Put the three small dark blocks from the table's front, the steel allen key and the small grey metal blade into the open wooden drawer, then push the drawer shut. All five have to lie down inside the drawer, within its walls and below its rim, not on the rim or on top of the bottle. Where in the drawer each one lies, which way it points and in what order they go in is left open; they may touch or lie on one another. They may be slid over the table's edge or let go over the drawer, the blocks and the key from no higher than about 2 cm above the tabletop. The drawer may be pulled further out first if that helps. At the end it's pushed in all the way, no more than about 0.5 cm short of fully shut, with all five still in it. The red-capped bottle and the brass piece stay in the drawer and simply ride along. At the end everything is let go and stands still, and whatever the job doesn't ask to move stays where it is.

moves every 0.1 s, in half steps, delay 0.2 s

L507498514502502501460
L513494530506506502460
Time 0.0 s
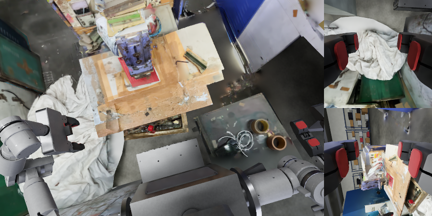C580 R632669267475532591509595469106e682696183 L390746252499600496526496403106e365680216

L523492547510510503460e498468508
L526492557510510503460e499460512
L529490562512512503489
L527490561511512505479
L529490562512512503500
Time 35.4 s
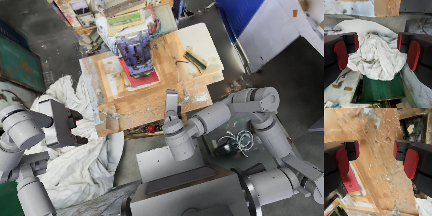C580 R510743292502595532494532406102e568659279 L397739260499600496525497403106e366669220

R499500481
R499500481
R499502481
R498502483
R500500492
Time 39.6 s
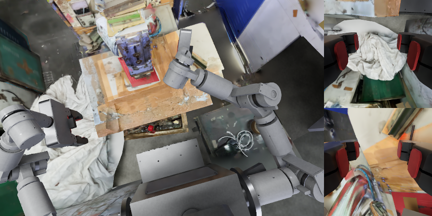C580 R526736374507583555490556418106e576667285 L397739260499600496525497403106e366669220

R500516494e501512498
R498510485
R499508481498500499500
R499506481496500499500
R499504481496500501500
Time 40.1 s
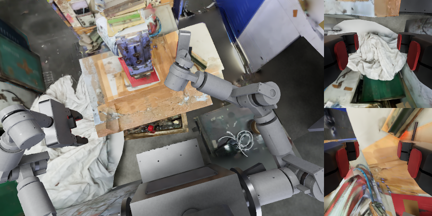C580 R525739373506583556491556418106e577670285 L397739260499600496525497403106e366669220

R497504479
R497504479496500501500
R499504479
R498502468494504500500
R497504456492506500500e482502489
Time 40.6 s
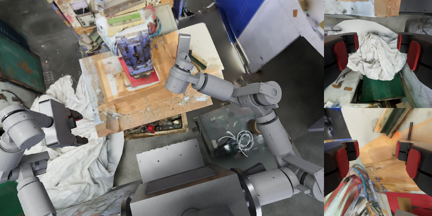C580 R525740368506584553491554416106e577669285 L397739260499600496525497403106e366669220

R493504442491506502500
R492506436489506501500
R492506436489506501500
R491506433489506501500
R493506434489508501500
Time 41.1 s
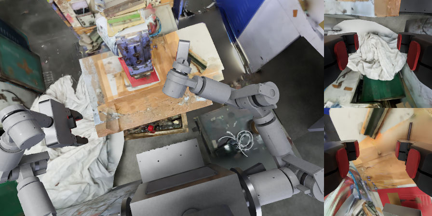C580 R525741356508588546485547413106e575669284 L397739260499600496525497403106e366669220

R491506433489508501500
R486504434491504502500
R485504434493502502500
R485502434498500501500
R485502434500496500500
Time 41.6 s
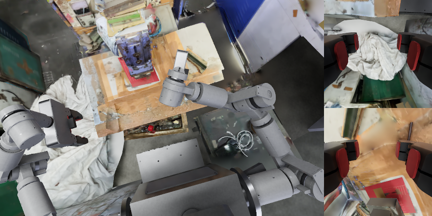C580 R522742337509592537479538410106e571669281 L397739260499600496525497403106e366669220

R485502432
R485500434498498499500
R485500434498496499500
R483500431e495486497
R485500432500496500500e495480497
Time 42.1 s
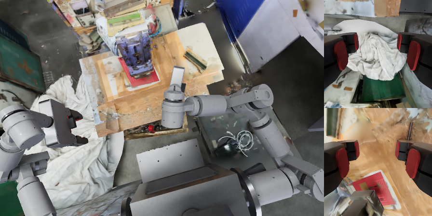C580 R517742319508592537482538409106e569669279 L397739260499600496525497403106e366669220

R485500434
R485502434496496501500
R488504435491496502500
R490504446491496502500e503472503
R491504456492496500500e508460508
